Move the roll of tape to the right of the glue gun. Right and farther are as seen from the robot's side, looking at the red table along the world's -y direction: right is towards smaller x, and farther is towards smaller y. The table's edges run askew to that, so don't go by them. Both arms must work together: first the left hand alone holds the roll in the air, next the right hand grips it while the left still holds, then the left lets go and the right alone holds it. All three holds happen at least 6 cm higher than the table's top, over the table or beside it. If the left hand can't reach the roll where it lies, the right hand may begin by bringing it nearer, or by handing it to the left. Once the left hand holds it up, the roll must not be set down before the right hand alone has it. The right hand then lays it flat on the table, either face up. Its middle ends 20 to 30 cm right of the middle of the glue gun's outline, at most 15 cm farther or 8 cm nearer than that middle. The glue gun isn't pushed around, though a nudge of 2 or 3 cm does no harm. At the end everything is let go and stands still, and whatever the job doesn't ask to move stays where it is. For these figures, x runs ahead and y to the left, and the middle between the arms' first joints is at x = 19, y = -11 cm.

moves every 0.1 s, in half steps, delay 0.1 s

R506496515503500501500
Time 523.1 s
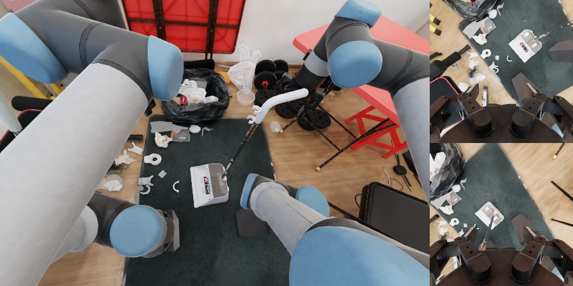C560 R578610352498600498584501446085 L456607336502600500584499446085

R527484558509496500500
R561470619516492500500
R601458677524488498500
R641456717529486496500
R679460742534484491500
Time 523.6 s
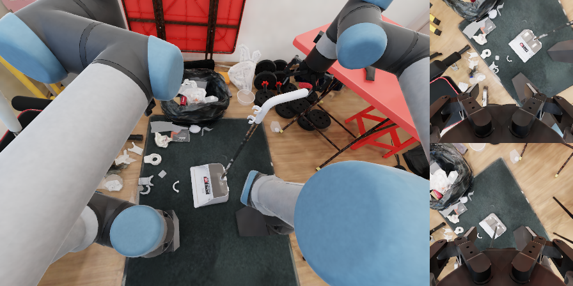C560 R591604375498599510587507451085 L456607336502600500584499446085

R626478659523490492500
R647486657524488490500
R679494665526486486500
R661498645521488489500
R661508623520490487500
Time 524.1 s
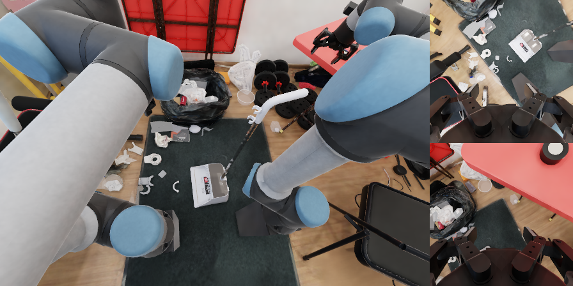C560 R629599418504595532592509462085 L456607336502600500584499446085

R675514615520490482500
R722522635524486478500
R677524594517490482500
R612520553510494488500
R550512521503498494500
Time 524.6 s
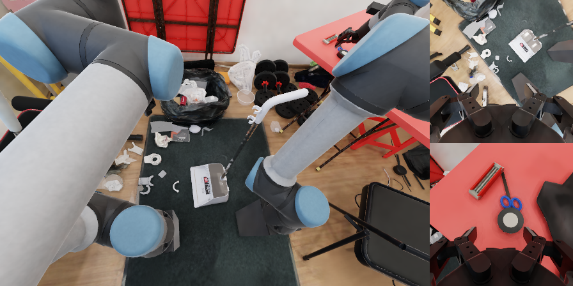C560 R667602443513587547596501471085 L456607336502600500584499446085

R512506505
R502504499
R500504500
R499506498
R499506498
R499506498
R500504500
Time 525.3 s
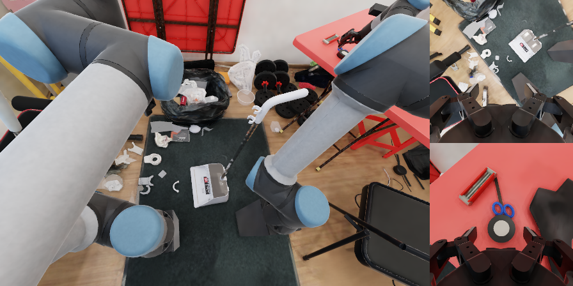C560 R671603444515587548596500471085 L456607336502600500584499446085

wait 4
R504508503
R506514508
R507520510500500500493
R507520512500500500493
R505516509500500500494
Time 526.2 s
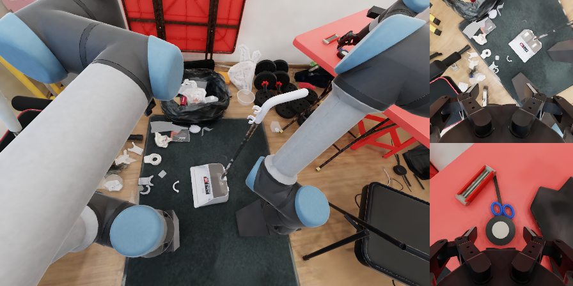C560 R672605445515587547596500471081 L456607336502600500584499446085

R503514510
R501508506
R501506506
hold
hold
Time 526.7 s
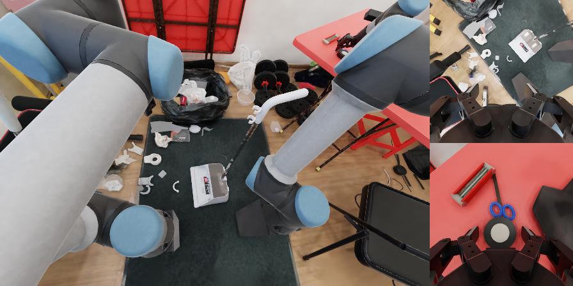C560 R673608447514587547596500471078 L456607336502600500584499446085

R499498503502500499460
R499498503502500499460
R499500503500500500460
R500500500501500502460
R500500500500500500460
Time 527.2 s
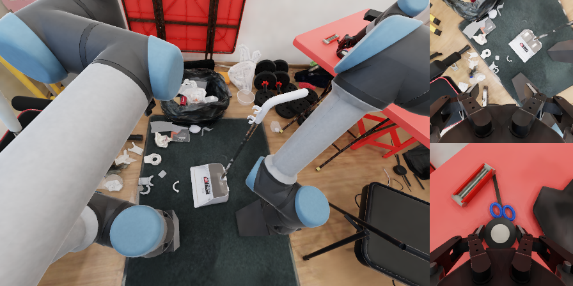C560 R673608447515587548596500471056 L456607336502600500584499446085

R500500500500500500460
R500500500500500500460
hold
R500490500
R501480497
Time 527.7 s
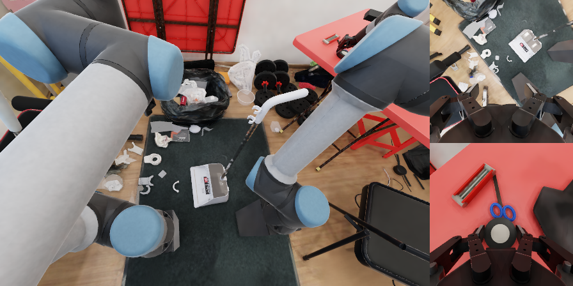C560 R673608447514587548596500471056 L456607336502600500584499446085

R502470499
R500466500
R500462500
R500462500
R500472500
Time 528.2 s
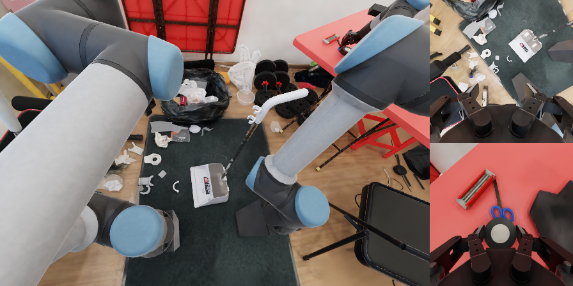C560 R673603447514587548596500471056 L456607336502600500584499446085

R500484500
R500490500
R500492500
R500492500
R500494500
R500496500
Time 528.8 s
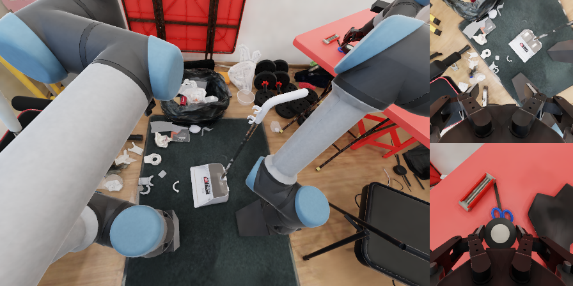C560 R673601447514587548596500471056 L456607336502600500584499446085

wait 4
R486492494501496502490
R445476477503486505490
R386456452508470511490
R328440424513456516490
R281430400519446519490
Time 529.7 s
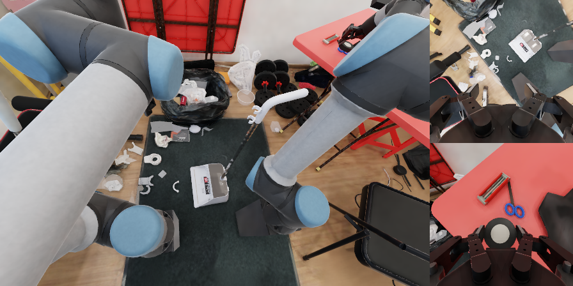C560 R660595442505585552598505483056 L456607336502600500584499446085

R250428375525440521490
R234434359531438524490
R234442350536438524490
R250456350539444522490
R278470360540450519490
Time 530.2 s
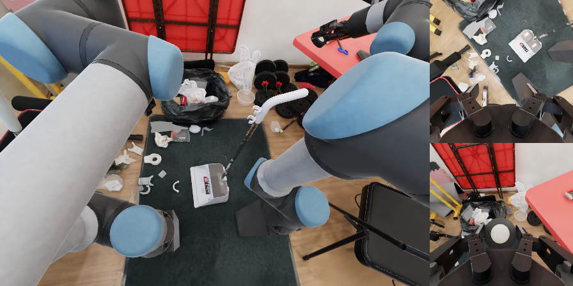C560 R604579413464569563593520531056 L456607336502600500584499446085

R317484378536460517490
R363492405527470513490
R416498441516484509490
R464502474507492505490
R492504493
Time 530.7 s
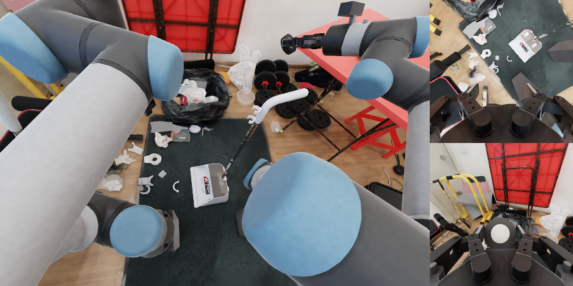C560 R570575391442549565579518558056 L456607336502600500584499446085

R500506500
R500504500
R500504500
R500504500
hold
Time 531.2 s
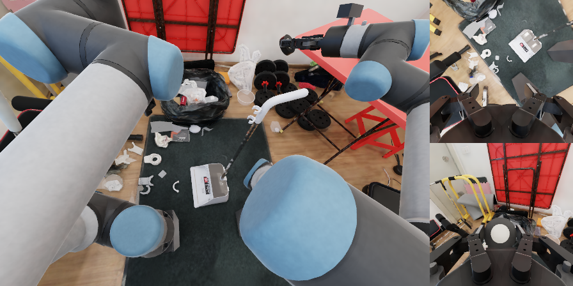C560 R569575390441548565579518559056 L456607336502600500584499446085

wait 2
L510496506499500498500
L535482522497500490500
L575464546492502481500
L613444571487502471500
L651430592482504462500
L677420607478502455500
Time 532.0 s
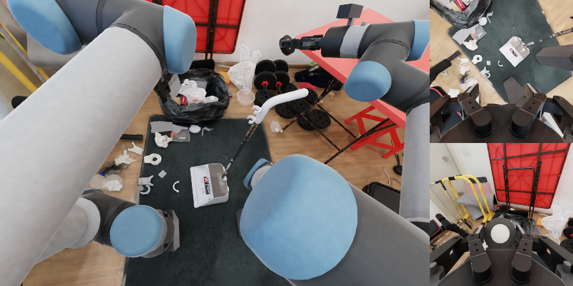C560 R569576391441548564579519559056 L471601345514599494583485446085

L701416617476502451500
L715416623474502451500
L725420624471502450500
L722428619469502451500
L713438610467502452500
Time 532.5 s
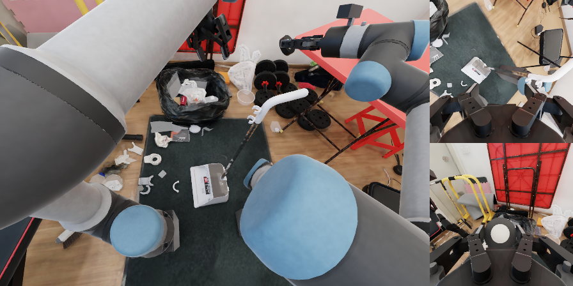C560 R569576391441548564579519559056 L517582371550583475568445452085

L695448598470502457500
L672458585473502462500
L643470569477500469500
L609480551481500476500
L566488530488500486500
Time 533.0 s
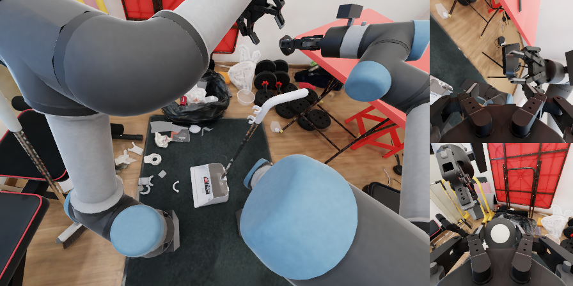C560 R569576390441548564579519559056 L557572391571557459546418466085

L530494513494500494500
L506498503
hold
hold
hold
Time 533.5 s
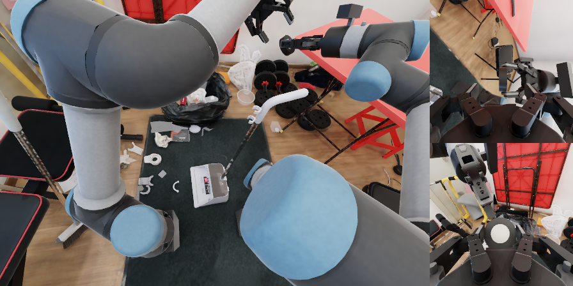C560 R569576390441548564579519559056 L562571394573552457543415470085

L511504499502500499477
L520508496502500499477
L518508495500500500479
L516506492500500500470
L515506490500500500476
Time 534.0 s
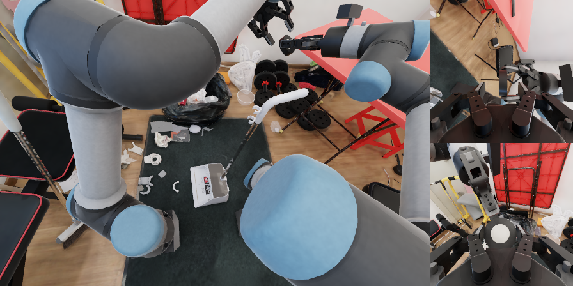C560 R569576390441548564579519559056 L565573393574552457543415470061

L516506492500500500479
L513504491500500500493
L511504492
L513506491
L510502493
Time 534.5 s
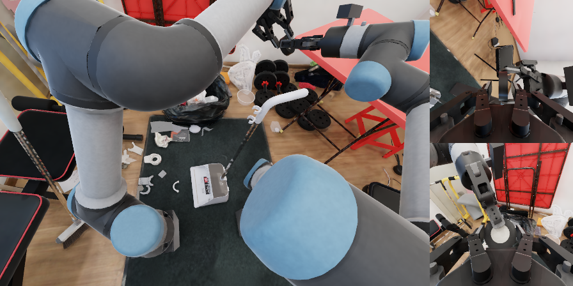C560 R569576391441548564579519559056 L568575392573552457543415470038

L508502494
L506500494
L504498495502500499486
L503496496502500499486
L500496496500500500481
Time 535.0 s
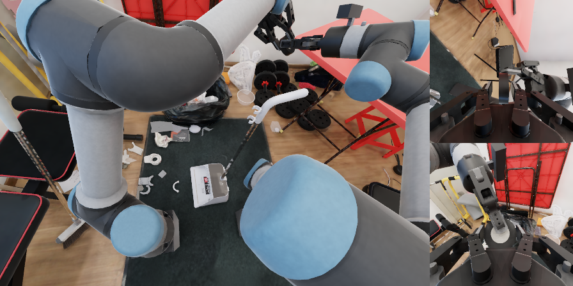C560 R569576391441548564579519559056 L570576391574552457543415470030

L500496496500500500493
L501496497500500500494
hold
hold
hold
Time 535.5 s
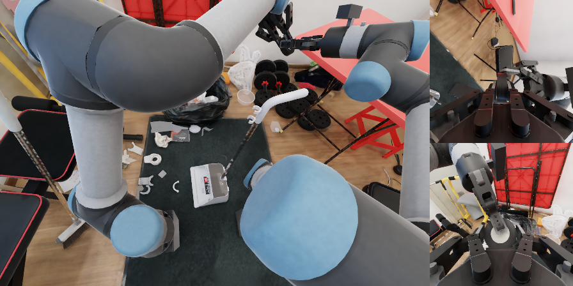C560 R569576390441548564579519559056 L570576391574552457543415470017

L500500500500500500483
L499500498500500500483
R501498502500502500529 L499500498500500500483
R501498502500502500529 L500500500
R503498501500500500529 L500500500
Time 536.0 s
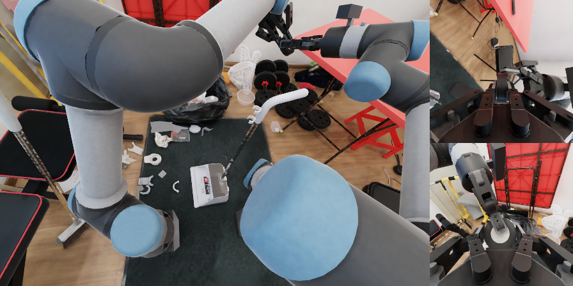C560 R569576391441548565579519558060 L570576391574552457543415470017

R502500499500500500521
R507492492500500500510 L493494504
R511486487 L486488508
R517482482 L482484512
R516482483 L481486515
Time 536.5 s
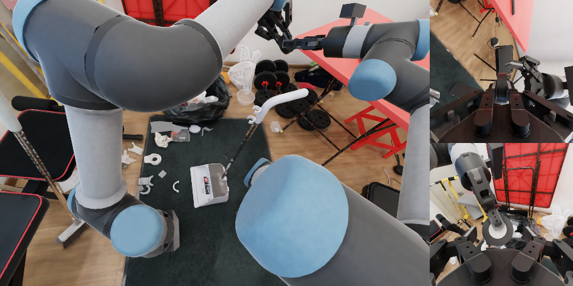C560 R571575389441549565579519558085 L568574391574552457543415470017

R511486487 L488492511
R503490494 L493498508
R500496500 L500502504
R500496500 L500502504
L499502503
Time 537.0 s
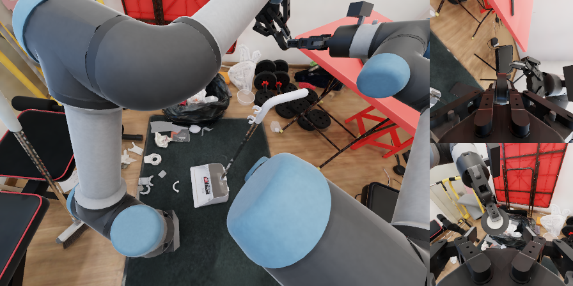C560 R572573387441548565579519558085 L566572392574552457543415470017

L499502503
hold
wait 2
R488494504
R478490510
R476490510
